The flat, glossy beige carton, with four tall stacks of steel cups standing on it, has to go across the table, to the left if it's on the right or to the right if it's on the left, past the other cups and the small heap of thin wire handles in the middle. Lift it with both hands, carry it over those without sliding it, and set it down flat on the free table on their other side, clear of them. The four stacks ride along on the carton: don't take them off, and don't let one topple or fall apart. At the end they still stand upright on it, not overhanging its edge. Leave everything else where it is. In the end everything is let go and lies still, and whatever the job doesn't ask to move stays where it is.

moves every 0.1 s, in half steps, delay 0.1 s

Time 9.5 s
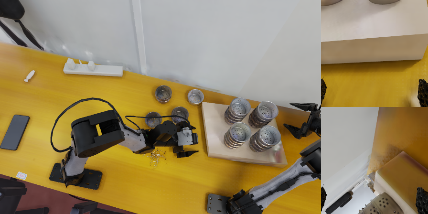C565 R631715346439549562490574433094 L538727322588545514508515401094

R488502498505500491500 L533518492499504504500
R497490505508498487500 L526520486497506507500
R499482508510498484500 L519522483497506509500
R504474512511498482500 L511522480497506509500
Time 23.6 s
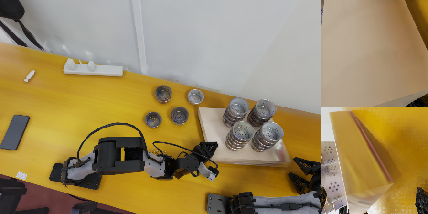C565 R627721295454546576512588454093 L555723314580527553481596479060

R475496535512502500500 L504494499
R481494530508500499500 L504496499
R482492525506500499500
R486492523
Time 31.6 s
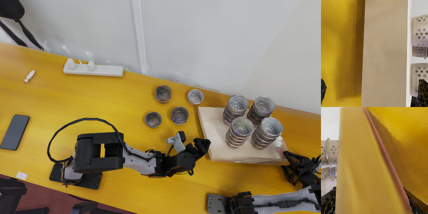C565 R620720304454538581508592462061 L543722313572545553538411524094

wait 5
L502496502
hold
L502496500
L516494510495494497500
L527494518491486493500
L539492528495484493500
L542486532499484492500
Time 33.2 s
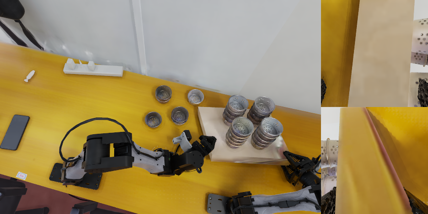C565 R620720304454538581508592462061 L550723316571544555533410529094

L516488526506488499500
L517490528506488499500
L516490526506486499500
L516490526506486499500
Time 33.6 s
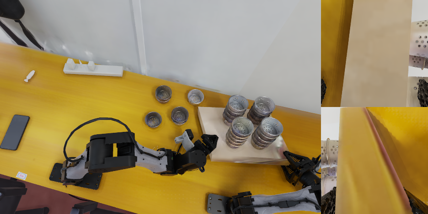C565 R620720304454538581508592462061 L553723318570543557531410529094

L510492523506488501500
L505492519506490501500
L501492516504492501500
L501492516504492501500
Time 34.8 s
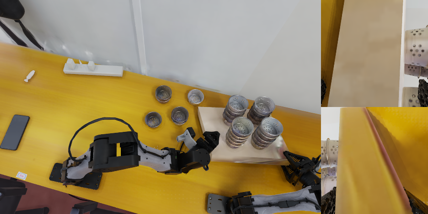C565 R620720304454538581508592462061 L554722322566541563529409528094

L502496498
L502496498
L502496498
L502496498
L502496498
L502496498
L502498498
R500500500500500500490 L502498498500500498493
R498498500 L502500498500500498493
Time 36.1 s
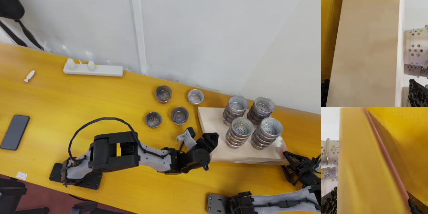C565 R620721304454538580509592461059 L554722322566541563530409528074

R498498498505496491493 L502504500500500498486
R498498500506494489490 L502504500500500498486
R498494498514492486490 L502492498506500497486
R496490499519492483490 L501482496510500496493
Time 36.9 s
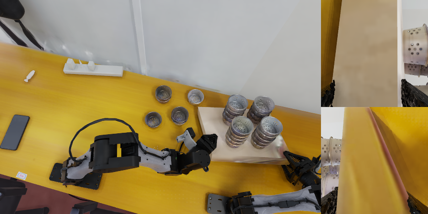C565 R620720304455536582511593465058 L553722322565539565531408525061

R497486496529490479490 L499460496517500495490
R497484496529490481490 L501456496519500495490
R497482496529490481490 L501450496521500494490
R500480498529492481490 L502444498524500496490
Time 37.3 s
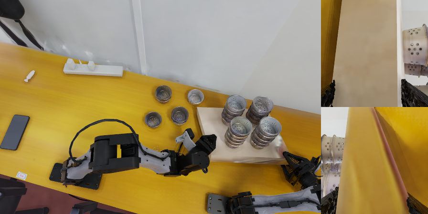C565 R619719304454532583513595470057 L553722321565538566530408524060

R500478498528492483490 L504438497526502496490
R502478498526494484490 L506440497526502496490
R502482498522494484490 L506442497524504496490
R502484498520494485490 L506446497522504496490
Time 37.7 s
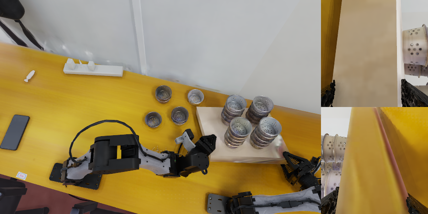C565 R619718304454528584514596475056 L552721321564536568529407522060

R502486498518494485490 L506448497520504497490
R504488497518494485490 L508448497518504497490
R502488498516494485490 L508450497518504497490
R502490498513494484490 L506452497516504497490
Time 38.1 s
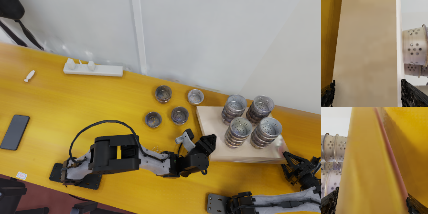C565 R619718304453526585514597478056 L552720321564534569529406520060

R502492498512496484490 L506456497514504498490
R502496500510496484490 L506462497512504498490
R502500500508496485490 L506466497510504498490
R502504500506496485490 L506470497506504499490
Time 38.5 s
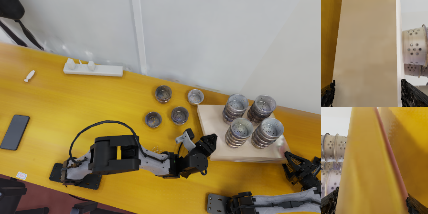C565 R619716304454523586514597481056 L552718321564531570528405516060

R504508499504496485490 L505476495504504499490
R504510499502496486490 L505480493
R504514499502496486490 L505484493
R504516499502496486490 L507486493
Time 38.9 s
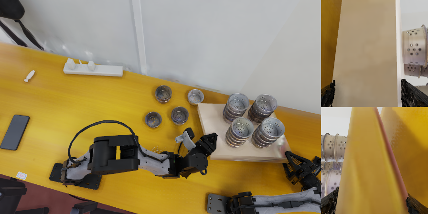C565 R619714304454522586514598483056 L552716322564530571528405514060

R504516497500496486490 L507488493
R506516499500496486490 L507490493
R506516499500496486490 L507490493
R504514497500496488490 L507490495
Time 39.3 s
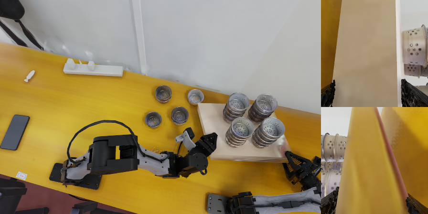C565 R618714304454521586514598483055 L552716322564530571529405514060

R504514499500496488490 L507492495
R504514499500496488490 L505492495
R504514499500496488490 L505492495
R504514499500496488490 L506492497
R504514499500496488490 L506492497
R504514499500496488490 L506492497
R504514499500496488490 L506492497
R504514499500496488490 L506492497
R504512497500496488490 L504492497
R504512497500496488490 L504492497
R504512497502496488490 L504492497
R504512499502496488490 L504492497
R504512497502496488490 L504492497
R504510499502496488490 L504492497
R504510499502496488490 L504492499
R504510499502496488490 L504492499
R504510499502496488490 L504492499
R504510497502496488490 L504492499
R504510497502498488490 L502494500
R502510498502498488490 L502494502
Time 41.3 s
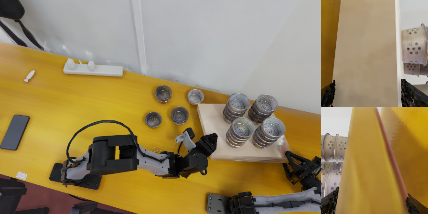C565 R619715304454522586514598483055 L552716321564530570529405514060

R502510498502498488490 L502494502
R485478509504506499490 L492456515504504497490
R466446518506514511490 L481418532507506495490
R446420531510522509490 L463384557513512492490
R437398545513526504490 L454362575513514484490
R434392554515524495490 L446366580514514475490
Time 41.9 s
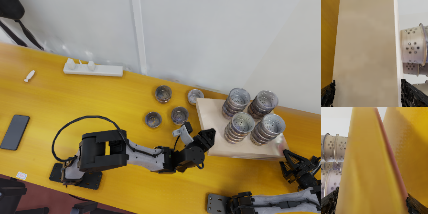C565 R613709305457519588509598483056 L548707326566531569533406510060

R436402553517522491490 L444382578511516472490
R439420545516516489490 L445410558510512472490
R443432536516510489490 L450428543508510472490
R465456524513506494490 L470448525506508475490
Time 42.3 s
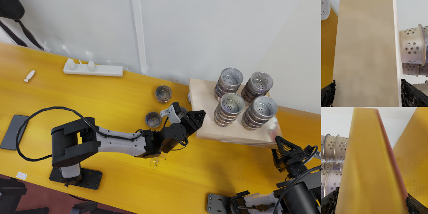C565 R601693313464516592512599487056 L536693337570525567531405504060

R463464518511500494490 L468458517504506475490
R454466518509494494490 L462462514502504475490
R436464517507490495490 L445460513502500475490
R428460518507488495490 L439454512502498475490
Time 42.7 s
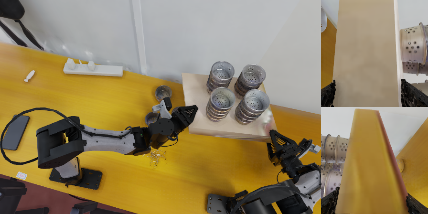C565 R594687316464514592516598492056 L529688339571522567528404502060

R424468519505486495490 L437458511502494475490
R422476519503484493490 L435460511502492477490
R418480520505484491490 L433460511502492477490
R414484518505486491490 L429458512502492477490
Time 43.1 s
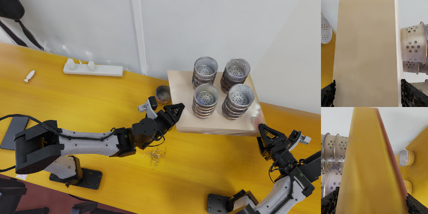C565 R583681320457515589520598493056 L516684339569519570525403502060

R412490519507492491490 L426460516504494477490
R412490519509496492490 L426458520504496477490
R431500514506496499490 L446464519505498479490
R431508512503496508490 L449470523505502481490
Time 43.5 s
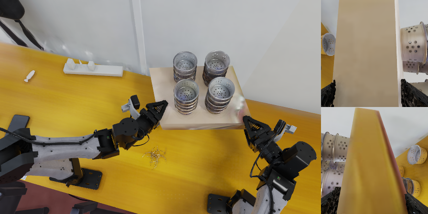C565 R569675325455514588529596499058 L502680340565516574522402501060

R425518511500496512490 L446480527503504483490
R422532507491494518490 L441494526502504488490
R418538506486492523490 L439502524498504488490
R416544506480490528490 L438512529496504490490
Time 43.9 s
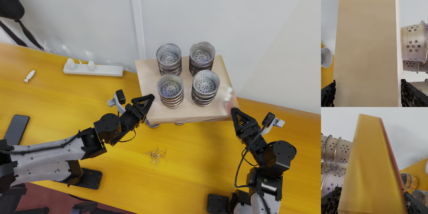C565 R559668330458504591534593512058 L491673343565508575519402494060

R418558506473490531490 L440524528490506491490
R414566508467488534490 L440538528487506494490
R411568511464486537490 L436550531483506495490
R411572511460486539490 L436558531479506497490
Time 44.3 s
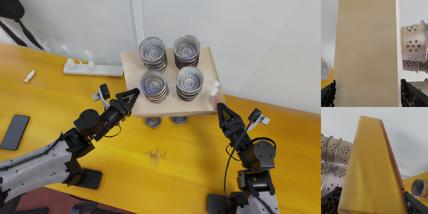C565 R547664332459495591534592521058 L478668346565501576519403485060

R408574509458486539490 L436564531480510499490
R408574509456486542490 L436566529480512501490
R406572508458486539490 L436566527482512503490
R406566508460486539490 L435568525480514503490
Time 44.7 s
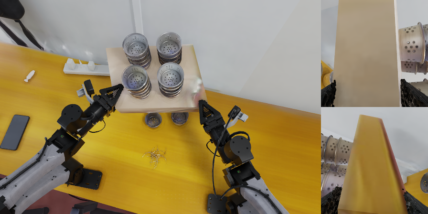C565 R533668336460496591531594518058 L464670351564502577521403485059

R406560510462486537490 L435570523481514505490
R404552510464486537490 L433568521483514505490
R432540505467486534490 L458560513484514503490
R432538503469486534490 L458564513484514503490
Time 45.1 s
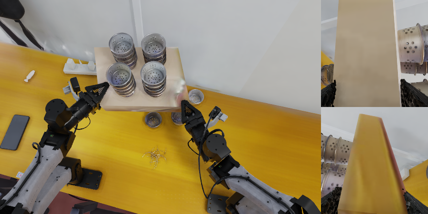C565 R519674338461499592527596513057 L451673354564506577524404487059

R426540504469484532490 L450572516484514503490
R407542512469484532490 L434580519483516505490
R426532508473484531490 L452570514487516504490
R426526506477484530490 L451564510488516504490
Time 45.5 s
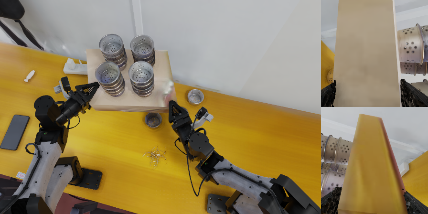C565 R509679340462503593526596508057 L441678356564511576526404492059

R417520504479484532490 L443558510492516503490
R400518511479482532490 L427560512492516503490
R420510509481484532490 L447550509494516501490
R422508509483482531490 L446548505496516501490
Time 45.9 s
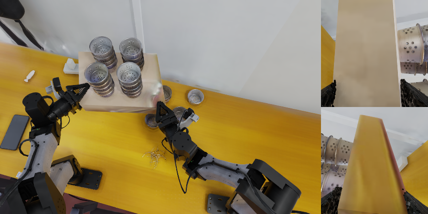C565 R499684341464506593525597504057 L431683358565515575526404496059

R415510510483478531490 L438552504498514498490
R401512515483478531490 L428556504497512496490
R397516517483474529490 L423562503497510492490
R400516519483472529490 L423564499498506490490
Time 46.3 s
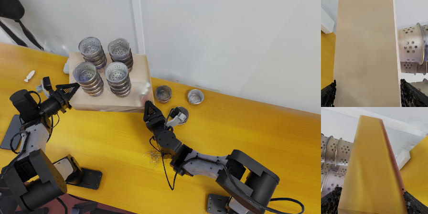C565 R488687343463506593525597503057 L420687360565516574527404497059

R410512517483472529490 L431560497498506490490
R407514515483470529490 L430562493498502488490
R407516514481470530490 L427564490498498486490
R415514512480470528490 L435564489499496484490
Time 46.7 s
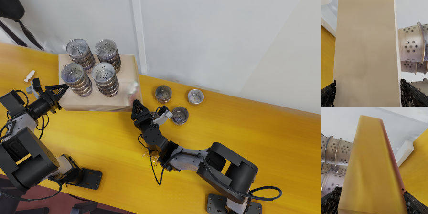C565 R477691347461506592525597504057 L409691361565517574527404498059

R414522508478468526490 L435572485495492483490
R414528504474468527490 L432578481491490483490
R417526502474470527490 L436574482491490483490
R416534496470470525490 L433584477487490482490
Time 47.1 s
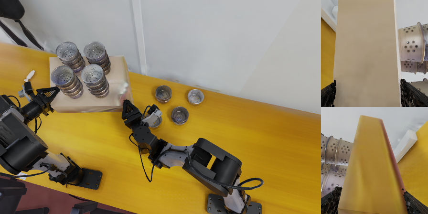C565 R467695349458507591525597504057 L399696361562517577526404499059

R413544488465470524490 L432592471481488483490
R421540487464472524490 L440588471481490483490
R428558484459474521490 L446598466475490484490
R434570479454474518490 L451604464469492483490
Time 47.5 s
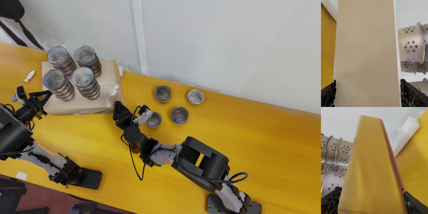C565 R458700349456509589526597503057 L390701360560517578525403502059

R440568482454476518490 L460600466471494483490
R454576479454476514490 L472600466468494481490
R466576479453478512490 L485594468468496481490
R470578481453478510490 L489592471468496481490
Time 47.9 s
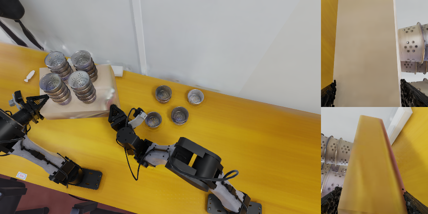C565 R454706348455514588525597497057 L385708358559522577526404508059

R473578482453478508490 L491590471470496481490
R475578482454478506490 L491588471470496479490
R477574482456478505490 L495582472472496478490
R477574482456476503490 L498580474474496478490
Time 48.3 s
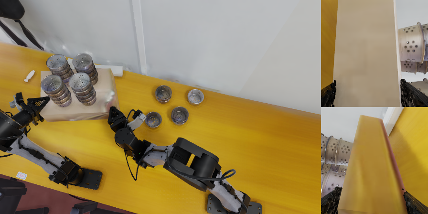C565 R452710347455518587525597493057 L384711357560526576526404512059

R479574483456476503490 L498580474474496478490
R479576481456476503490 L500582474472494478490
R481580481454476504490 L500584474472494478490
R483582481454476504490 L502586473472494478490
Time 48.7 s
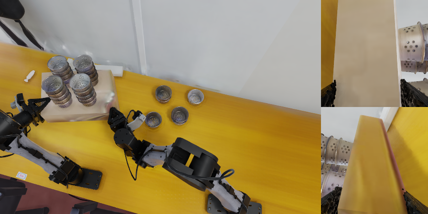C565 R452711347455520587525596491057 L383713357560528575527405514059

R483578481456476501490 L502582475474494478490
R483574483458478501490 L502578475474494478490
R483570483458478501490 L502574475476494478490
R483568483460478501490 L502572475476494478490
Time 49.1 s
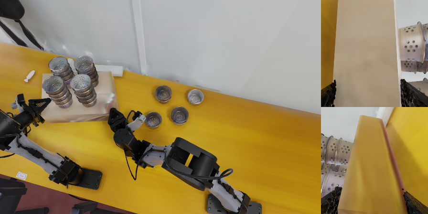C565 R452713347455521587524596489057 L383715357560530574527405516059

R485568482460478501490 L502572473478494477490
R485566482460478501490 L502572473478492477490
R485564482460478503490 L504566477478494479490
R485556482464480504490 L507550481483494481490
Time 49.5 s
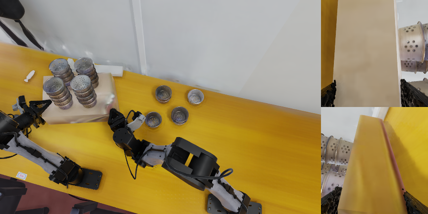C565 R452715347454525585526596486057 L383718356560531574525405520059

R487548482468482505490 L510536486487496484490
R489536482475486506490 L511520492493498485490
R489532482477488506490 L511514494493498485490
R491532481478490504490 L513512492494498487490
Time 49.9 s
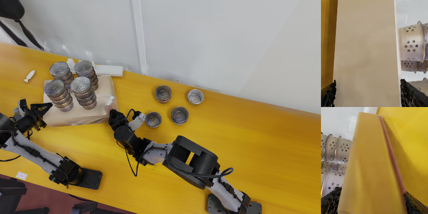C565 R451717347450529582526595482057 L382722355559532574523405523059

R495532481480492503490 L515512491492500487490
R497530482482496501490 L517510491490500488490
R499530484484496499490 L517510491488500486490
R500528486486498498490 L519510491488502486490
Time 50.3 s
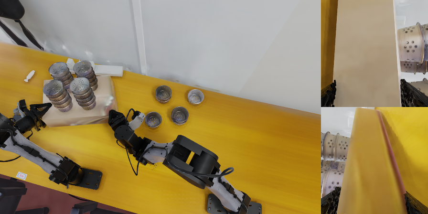C565 R450718346447530579524595480057 L381722355559531575523405521059

R502526486488498498490 L519510491488502486490
R504526487487500496490 L519510491486502486490
R504524489489500496490 L518508489486502486490
R507524491489500496490 L518508489486502486490
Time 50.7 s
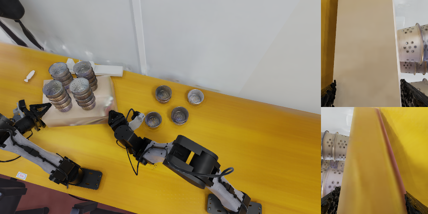C565 R449718346446531578523595479057 L381722355558530576523405520059

R505524491491500495490 L520508488486502486490
R507524491491500493490 L520508488486502486490
R507524491491500493490 L520508488484502487490
R507524491491500493490 L520508488484502487490
R507522491491502493490 L520508488486502486490
R507524491491502493490 L520508488486502486490
R507524491491502493490 L520508488484502487490
R507524491491500493490 L520508488484502487490
R502526500491502495520 L512510500489500494518
R495528507491504497520 L506514509494496501518
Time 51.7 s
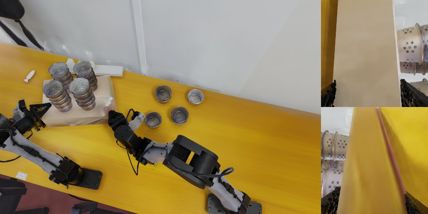C565 R449719346446532578523595478059 L380723355558530576525405519061

R495530509491506497514 L508512509489494496513
R489526510496506501500 L519502503482490479500
R489520506498506502500 L520504501478492475500
R488514504499506504500 L520506499474492476500
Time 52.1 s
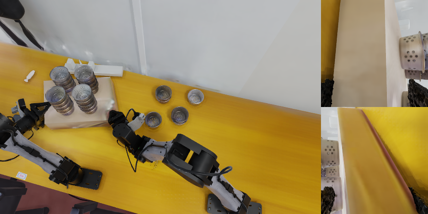C565 R450724346449541576528591470076 L379725357554533578535407515075

R489510498494508501500 L517508495471490474500
R490510491490508500500 L515508491467488475500
R491512485485510496500 L510508488463486476500
R494514477481512493500 L506508487460484476500
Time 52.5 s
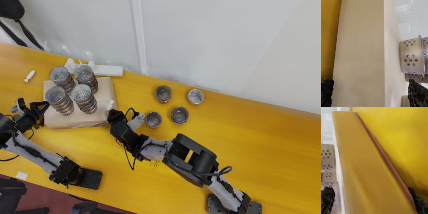C565 R450725347452545576527589464076 L378725358552533579535408516075

R497514470476514490500 L501508484455482475500
R500516464474512488500 L497510480451478476500
R502514449480508489500 L494510477451478474500
R504514439488504492500 L494510475453478473500
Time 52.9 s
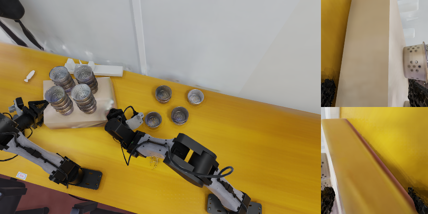C565 R450725347459554574526584453076 L375725359548538579536409522075

R506512428495500493500 L491510471459480470500
R510512423497498492500 L484510466461482470500
R513498431498498490500 L480496465461484474500
R515484443500498488500 L488484464463486474500
